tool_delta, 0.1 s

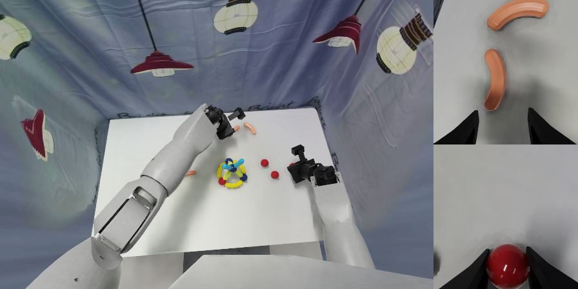R 328 880 294, -18 86 48, 92 -2 39, 34. L 48 841 452, 35 91 21, 42 5 -90, 47. Base. Head 0 65. Camera 897, 0 91 41, 100 0 0

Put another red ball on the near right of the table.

R497507501499499501494 L511494510496496499501 B500500500
